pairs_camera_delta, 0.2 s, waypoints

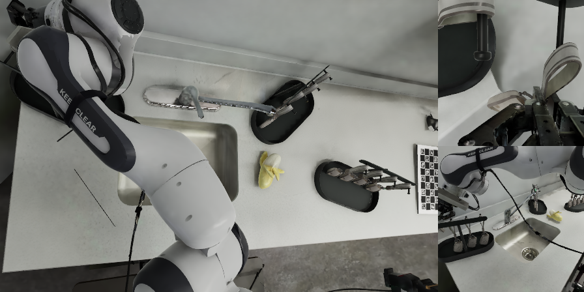R -444 -260 634, -86 -11 50, -42 -42 -81, 10. Camera 1018, 36 -16 -92

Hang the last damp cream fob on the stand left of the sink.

position x=+0 y=+3 z=+0 rotation rx=-0.3 ry=+0.0 rz=+0.1 grip=-10
